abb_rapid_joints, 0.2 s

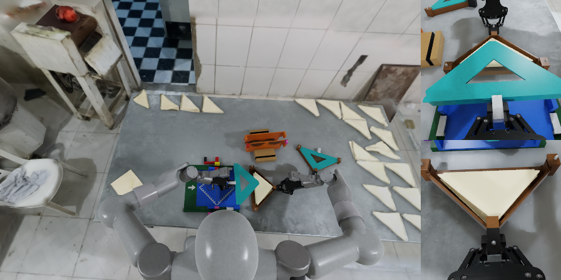R joints 56 72 -83 -65 47 -23 76, 373 -342 31, 2 76 -65, 100 -2 0, 18. L joints -70 39 92 -96 -55 14 -32, 381 -69 94, 1 -84 -54, -100 0 0, 15. Camera 14 45 1227, 49 -1 -87, -1 -100 0
T_ROB_R: MoveAbsJ [56.5,72.0,-82.9,-65.4,46.9,-23.5,76.0], vmax, fine, tool0;
T_ROB_R: g_MoveTo 18.0;
T_ROB_L: MoveAbsJ [-69.6,39.3,92.1,-96.5,-55.2,14.4,-31.5], vmax, fine, tool0;
T_ROB_L: g_MoveTo 14.8;

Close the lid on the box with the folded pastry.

T_ROB_R: g_MoveTo 3.8;
T_ROB_L: MoveAbsJ [-66.0,30.8,93.0,-90.7,-54.0,13.0,-27.2], vmax, fine, tool0;
T_ROB_L: g_MoveTo 0.0;
